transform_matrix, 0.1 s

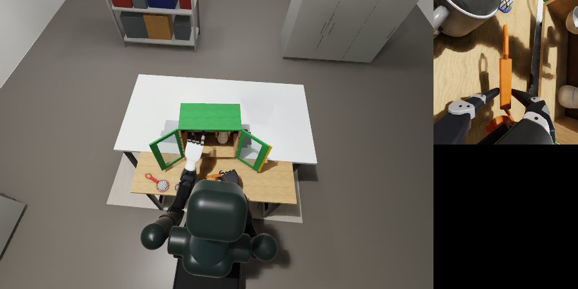R 392 -20 72, 53 45 -72, 75 14 65, 14, tips 21 75 203, 16 111 201, 3 69 135, -20 76 137, -43 84 138. L 502 86 281, 95 -26 -16, 13 -16 98, 49, tips 5 80 186, 9 148 181, 20 97 133, 42 104 129, 65 111 125. Camera -82 -16 1277, 49 2 -87, 9 -100 2
right matrix: -0.392 0.751 0.532 0.392 0.881 0.142 0.450 -0.020 0.263 0.645 -0.717 0.072; gripper: 0.014; thumb: 0.021 0.075 0.203; index: 0.016 0.111 0.201; middle: 0.003 0.069 0.135; ring: -0.020 0.076 0.137; little: -0.043 0.084 0.138
left matrix: 0.278 0.127 0.952 0.502 0.954 -0.156 -0.258 0.086 0.116 0.980 -0.164 0.281; gripper: 0.049; thumb: 0.005 0.080 0.186; index: 0.009 0.148 0.181; middle: 0.020 0.097 0.133; ring: 0.042 0.104 0.129; little: 0.065 0.111 0.125

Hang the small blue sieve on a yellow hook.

right matrix: -0.405 0.764 0.502 0.391 0.818 0.058 0.572 -0.014 0.407 0.642 -0.649 0.078; gripper: 0.000
left matrix: 0.349 0.099 0.932 0.487 0.899 -0.317 -0.303 0.090 0.265 0.943 -0.200 0.266; gripper: 0.046; index: 0.009 0.149 0.181
